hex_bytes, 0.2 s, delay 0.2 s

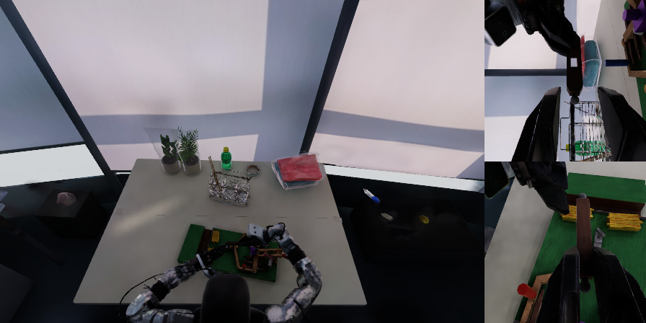R 26 922 409, -87 49 -2, -3 0 100, 11. L -47 931 384, 86 -1 51, 0 100 1, 30. Camera 1073, 2 73 69, 100 -3 0

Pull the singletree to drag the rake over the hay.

800800800800800800FFF8017EF85F7FF7FD80BA10
